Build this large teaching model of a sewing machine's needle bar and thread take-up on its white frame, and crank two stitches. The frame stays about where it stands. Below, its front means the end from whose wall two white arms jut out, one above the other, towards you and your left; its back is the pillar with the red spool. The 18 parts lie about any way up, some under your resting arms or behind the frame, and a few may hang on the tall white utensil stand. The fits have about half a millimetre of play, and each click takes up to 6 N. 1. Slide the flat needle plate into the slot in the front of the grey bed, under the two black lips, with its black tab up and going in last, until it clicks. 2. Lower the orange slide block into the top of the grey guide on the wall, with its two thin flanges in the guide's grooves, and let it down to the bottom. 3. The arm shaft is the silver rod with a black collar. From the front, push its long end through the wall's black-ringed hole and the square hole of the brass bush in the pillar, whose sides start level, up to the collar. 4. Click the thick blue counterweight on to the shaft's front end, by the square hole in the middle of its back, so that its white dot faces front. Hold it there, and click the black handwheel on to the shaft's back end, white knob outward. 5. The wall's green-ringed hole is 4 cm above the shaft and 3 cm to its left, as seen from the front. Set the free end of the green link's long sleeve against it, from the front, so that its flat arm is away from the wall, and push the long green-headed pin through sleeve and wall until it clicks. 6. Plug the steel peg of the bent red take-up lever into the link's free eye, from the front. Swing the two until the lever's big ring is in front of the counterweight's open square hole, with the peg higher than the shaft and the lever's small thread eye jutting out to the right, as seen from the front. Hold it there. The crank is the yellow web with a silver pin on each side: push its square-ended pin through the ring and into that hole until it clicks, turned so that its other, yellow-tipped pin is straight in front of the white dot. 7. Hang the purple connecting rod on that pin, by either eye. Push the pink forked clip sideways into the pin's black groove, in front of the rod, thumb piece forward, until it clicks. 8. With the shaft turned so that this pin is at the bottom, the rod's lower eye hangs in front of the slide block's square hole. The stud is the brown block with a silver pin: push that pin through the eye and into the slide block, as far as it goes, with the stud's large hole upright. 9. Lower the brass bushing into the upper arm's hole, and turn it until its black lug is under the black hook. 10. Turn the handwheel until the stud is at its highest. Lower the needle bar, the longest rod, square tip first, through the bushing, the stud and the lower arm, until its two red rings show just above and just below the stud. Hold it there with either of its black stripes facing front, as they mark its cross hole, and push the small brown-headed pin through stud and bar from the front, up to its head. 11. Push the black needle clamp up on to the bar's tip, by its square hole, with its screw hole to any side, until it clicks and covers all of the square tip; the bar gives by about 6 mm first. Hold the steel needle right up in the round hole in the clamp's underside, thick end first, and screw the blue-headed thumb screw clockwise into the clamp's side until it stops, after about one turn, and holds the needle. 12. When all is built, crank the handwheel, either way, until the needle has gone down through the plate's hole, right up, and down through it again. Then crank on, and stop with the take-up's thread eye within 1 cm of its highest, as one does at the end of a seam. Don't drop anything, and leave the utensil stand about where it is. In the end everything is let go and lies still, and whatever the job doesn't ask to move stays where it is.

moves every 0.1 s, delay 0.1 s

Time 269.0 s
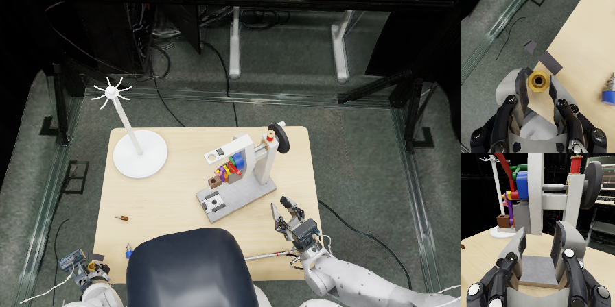C564 R538747335445471579582500557033e620711250 L393802296458571557580500560027e418734186

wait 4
L501496503
R500499500 L500491506
R500497500 L498483513500502500490
R500495500 L496476518501504500490
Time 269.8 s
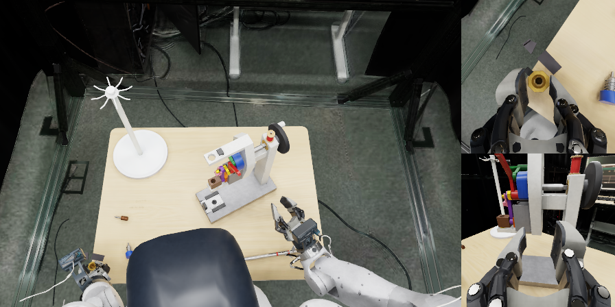C564 R538747335445471579582500557033e620711250 L393801297459572556580500559027e417734186

R500494501 L491471524502506501490e486507508
R500494501 L489470527502509501490e482508511
R500495500 L490476522502507501490
R499495500 L491476522502506501490
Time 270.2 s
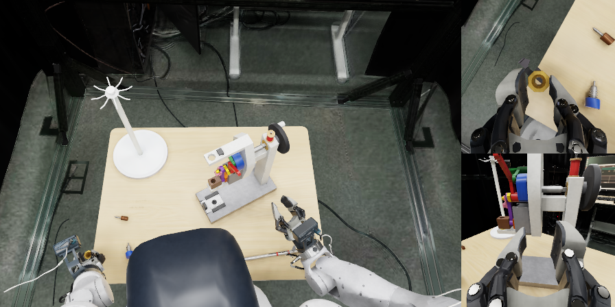C564 R538745335445472579582501557033e620710249 L391791306465572560586500551027e409737190

R499495500 L494474525501508501490
R499495501 L492468530502509502490
R500496501 L494478520502506501490
R500496500 L496477519502506501490
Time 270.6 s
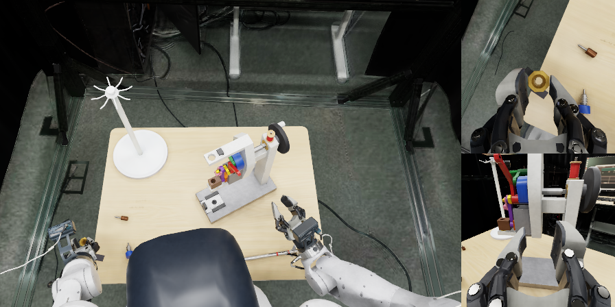C564 R538744335445472579582501557033e621710248 L389782314471571564591500542027e401739196

R500495500 L499474522500508500490
R499495500 L498466529502509501490
R499496500 L497476520503506502490
R500496500 L499476519502506502490
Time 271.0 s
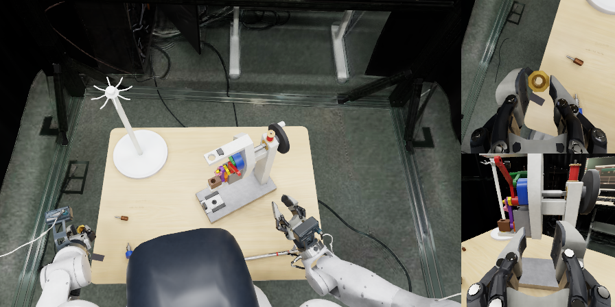C564 R538743335445472579582501557033e621709248 L389775321478572566594500533027e395741203

R500495501 L504473521501508500490
R499494501 L503465527502510501490
R499496500 L501476518502506501490
R500496500 L502476518502506502490
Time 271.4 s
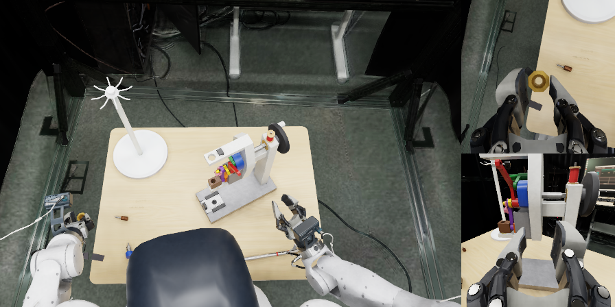C564 R538742335445472579582501557033e621709247 L391766328485572568598499522027e388742211

R500495500 L508474520501508500490
R500494500 L508466525502510501490
R499496500 L504477517502506501490e476487521
R499496501 L506477516502506501490e474482520
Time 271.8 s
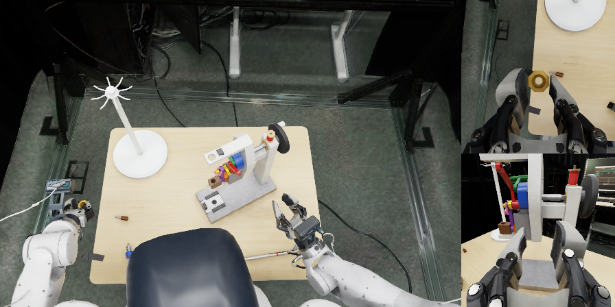C564 R538741335445472579582501557033e621708246 L395757335493572569599499511027e381741221

R499495501 L511475516500508501490
R500494500 L513468521501510501490
R500496500 L509478514502506501490
R500496500 L511478513502506501490e479475518
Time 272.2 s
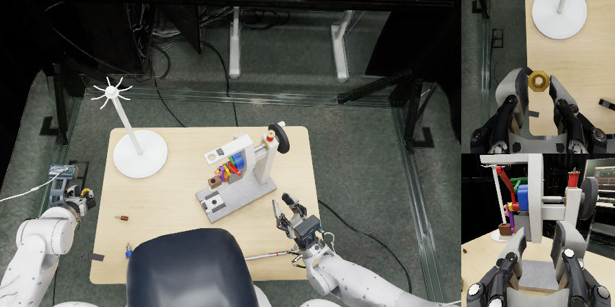C564 R538739335445472579582501557033e621708245 L399748341500572570600499500027e372735231

R499495500 L518475514500508500490e473466524
R499494501 L517470518501509502490
R500495501 L511480512501506502490
R500495500 L513480511501506501490e487474517
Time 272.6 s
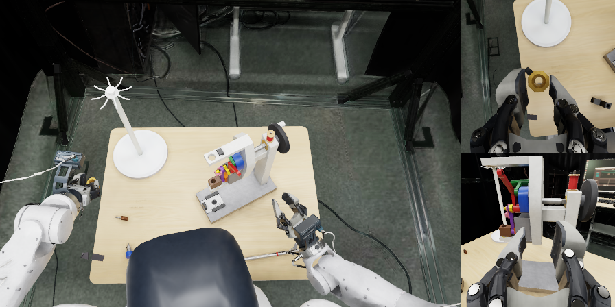C564 R538738335445472579582500557033e621707244 L405739346507571570600500490027e365725240

R500495500 L520477512501509500490e485465521
R500494500 L521471515502509501490
R500496501 L514481509501506501490
R500496501 L516481509501506501490
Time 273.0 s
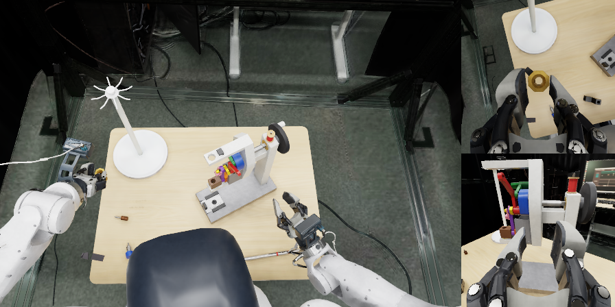C564 R538737335445472579582500557033e621707243 L414731351515571569598500479027e360714249

R500495500 L523479509500508501490e496477523
R500494500 L526473511501509501490e499481529
R499496500 L515481508502505501490
R499496501 L519482507502506500490
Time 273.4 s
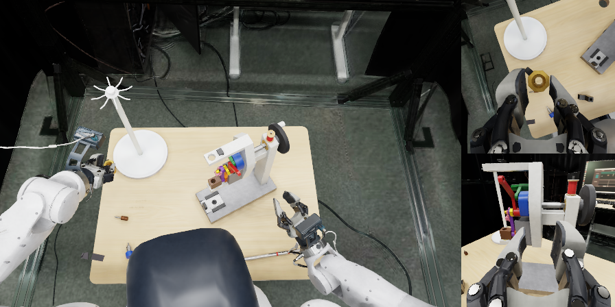C564 R538736335445472579582500557033e621706242 L421724353521572567595500470027e360709257

R500495501 L525480507500508500490
R500494501 L531474509501509500490e508495534
R500496500 L520481507502505500490e503487519
R500496500 L520483505501505500490
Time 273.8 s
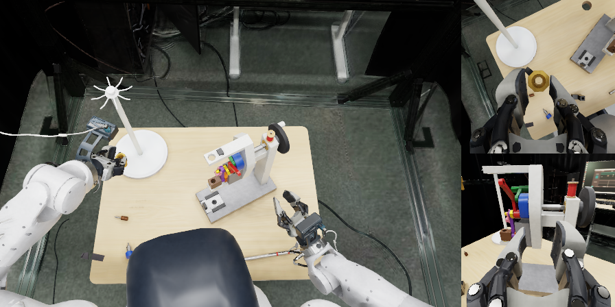C564 R538734335445472579582500557033e621706241 L432717356528571564592500460027e364709269

R500496500 L526482505500507500490
R500495500 L533477507502509500490e511491529
R500496501 L521484505502506500490e504485515
R500496501 L520485503501505500490
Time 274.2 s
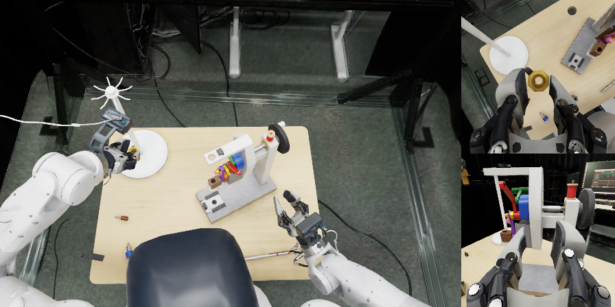C564 R538733335445472579582500557033e621705241 L442711357534571561587500451027e368706278

R499495500 L526484503500507500490
R499495500 L534480503501509500490
R500496500 L521486503501505500490e506483513
R500496501 L522487502501505500490e504479511
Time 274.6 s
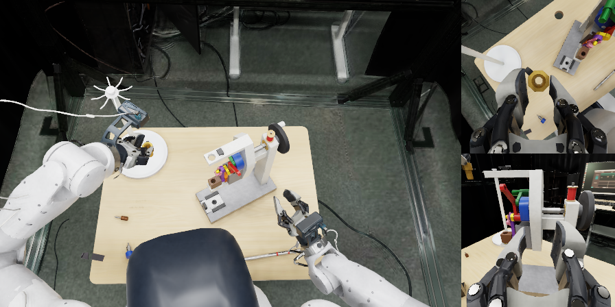C564 R538732335445472579582500557033e621705240 L453706357540571557582499443027e372703287

R500496501 L526486502501506501490
R500495500 L535483501501508500490
R500496500 L522488500501505500490
R500496500 L522489500501506500490e507482509
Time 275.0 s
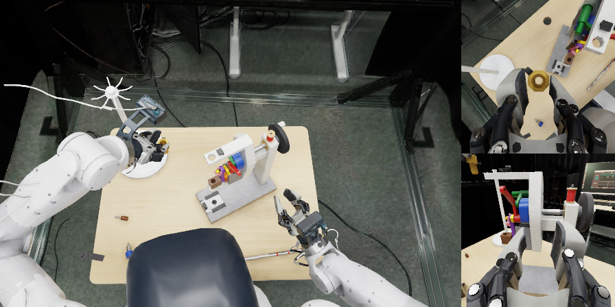C564 R538731335445472579582500557033e621705239 L462702358544572554578500437027e376698292

R500496500 L529489499500507500490e510478512
R500496500 L534487500501508501490
R499496501 L523491500501505500490
R499496501 L523493498501506500490
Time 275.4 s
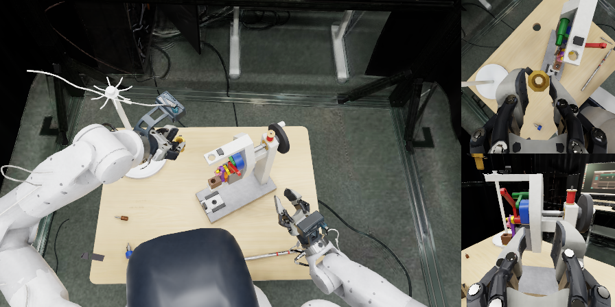C564 R538730335445472579582500557033e621704239 L474698357549571550571500429027e382692298

R500495500 L529493497500507500490e512483510
R500496500 L532493496500508500490e513480509
R500496500 L524496498501506500490
R500496500 L520500497501506500490
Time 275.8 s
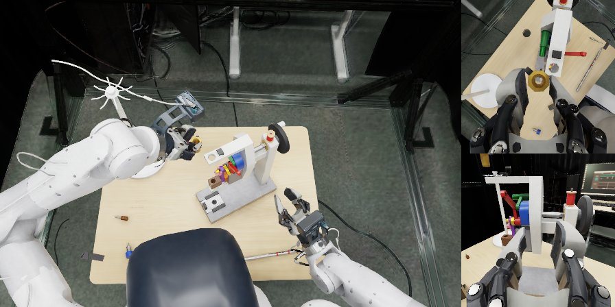C564 R538729335445472579582500557033e621704238 L484696356554571545564500424027e386688301

R500496501 L517501497500505500490
R500497501 L514500498500504500490e504490502
R499497500 L509499499e500487499
R499497500 L503501500501501500490
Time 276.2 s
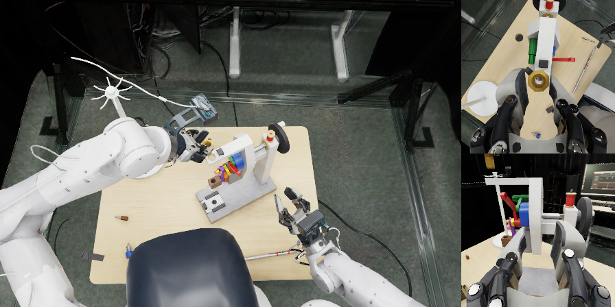C564 R538728335445472579582500557033e621704238 L491697354557571541559499419027e389686303

R500497500 L502504500
R501497500 L502505499500502500490
R500497500 L502506499
R499497501 L502505500e497495497
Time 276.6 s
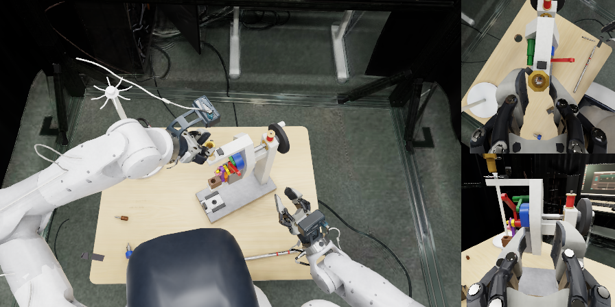C564 R538728335445472579582500557033e621704237 L492699354557571540558500418027e389685303

R500497501 L502505500501501500490e497494497
R500498500 L500503500
hold
hold
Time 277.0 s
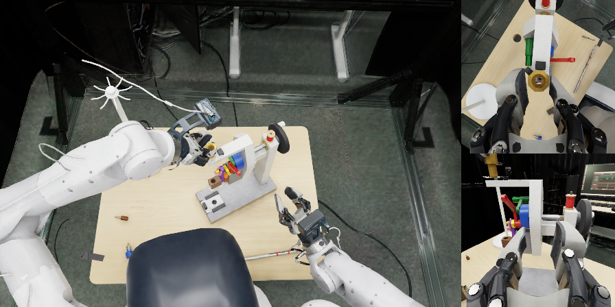C564 R538727335445472579582500557033e621704237 L493701354558571540557500418027e388685302

L499498500
L499498500
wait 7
L501501500
L501504500
L501506500
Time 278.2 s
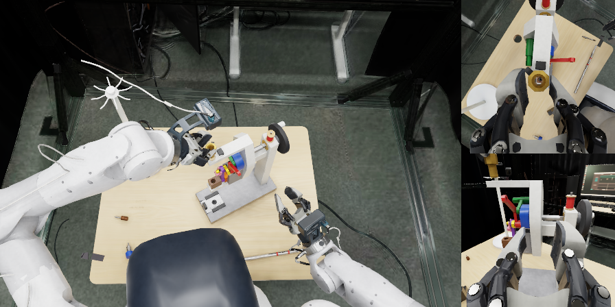C564 R538727335445471579582500557033e621704237 L493701354558571540557501418027e388685302

L500509500
L499509500
L499509500
L500509500
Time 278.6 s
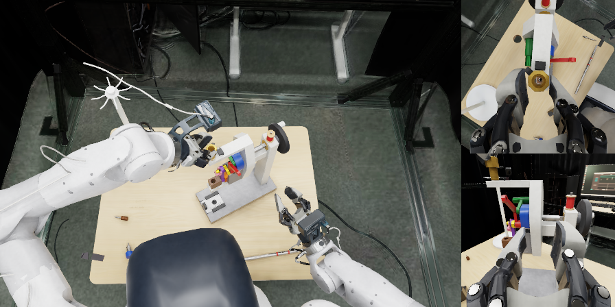C564 R538727335445471579582500557033e621704237 L493703354558571541557501418027e387685302

L500508500
L499505500
L499504501
L499504501
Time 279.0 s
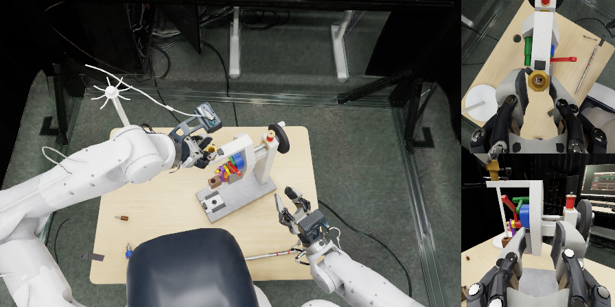C564 R538727335445471579582500557033e621704237 L493704354558571540557501418027e387686302

L500503501
L500503501
L499503500
L499502500
L500502501
L500503501
L500503501
L499502501
L499502500
L499502500
L500502501
L499503501
L499504501
L499506501
L499507501
L499506501
L499504501
L499503501
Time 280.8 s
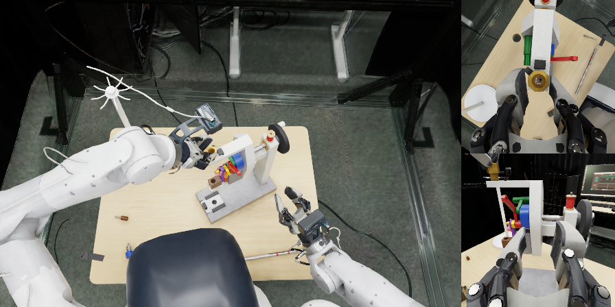C564 R538727335445471579582500557033e621704237 L493705354558571540557501418027e387687302

L499503501
L499502501
L499501501
hold
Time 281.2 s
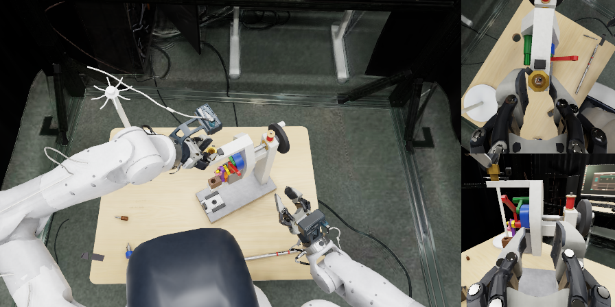C564 R538727335445471579582500557033e621704237 L493706354558571540557500418027e387687302

L499504501
L499506501
L499506500
L499506500
L499506500
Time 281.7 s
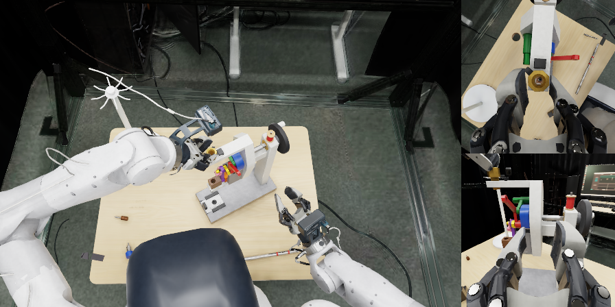C564 R538727335445471579582500557033e621704237 L493708354558571540556500417027e387688302

L500507500
L500504500
L499502500
hold
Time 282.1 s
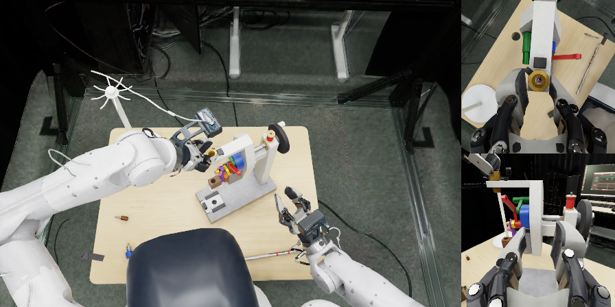C564 R538727335445471579582500557033e621704237 L493709354558571540557500418027e386688301

hold
L500501500499506500490
L500500500499511500490
L500500500499517500490
L500500499500522500490
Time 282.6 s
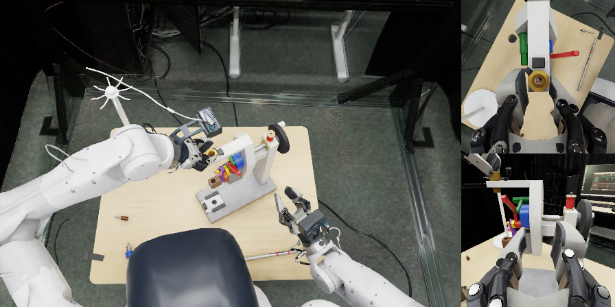C564 R538727335445471579582500557033e621704237 L493709354562571533546501411027e386689301

L500500499499524500490
L500500500499524500490
L500500500499524500490
L500500499499524500490
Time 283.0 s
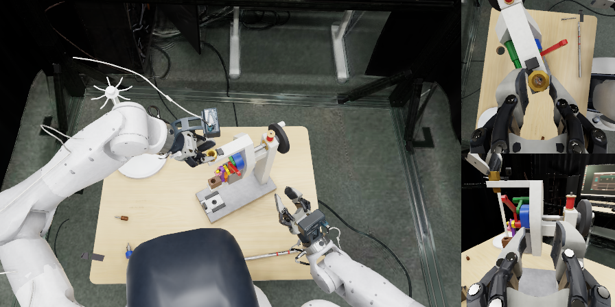C564 R538727335445471579582500557033e621704237 L493709353570571506508501400027e390690304

L500500499499524500490
L500499499499524500490
L500499500500514500490
L501500501500504501490
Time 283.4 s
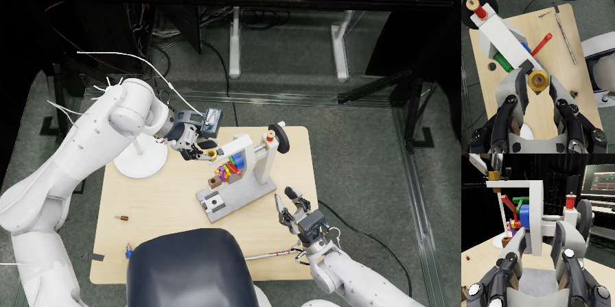C564 R538727335445471579582500557033e621704237 L493709353569571485478500402027e397690308

hold
hold
hold
hold
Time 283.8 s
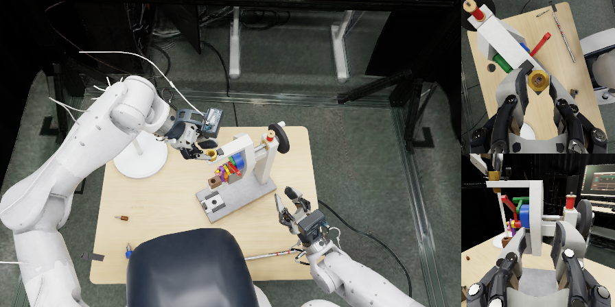C564 R538727335445471579582500557033e621704237 L493709353568571484478500402027e398689308

L501500500500500500514
L501500500500500500510
L501499500500500500508
L502499498
L502499498
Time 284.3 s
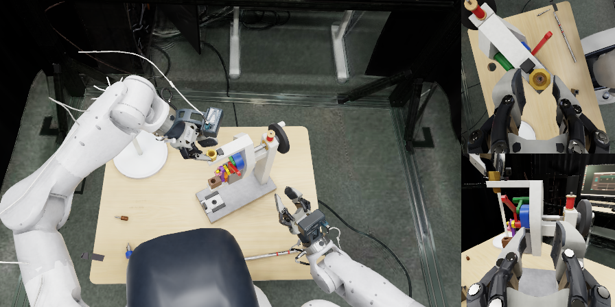C564 R538727335445471579582500557033e621704237 L493710354568572485479500402036e398689308

L502499498
L502499498
L502499498
L502499498
L501499498
L501499499
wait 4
R502501506502499498500 L496496500
R503502511505499496500 L493492501
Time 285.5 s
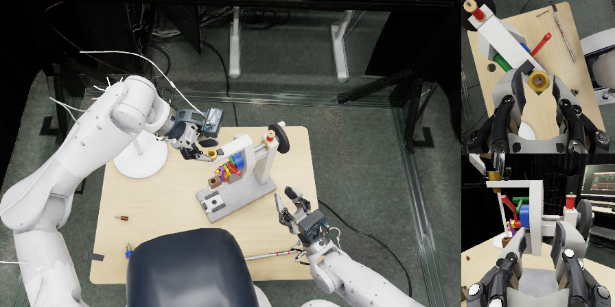C564 R538727335445471578582500558033e621704238 L493709353568571484478500402036e398689308

R510503522510498490500 L486486503501497499500
R514505530514497486500 L482483502501495497500e482487489
R521506538517498482500 L480486493502486491500e458504474
R522506539519497481500 L479495486504478487500
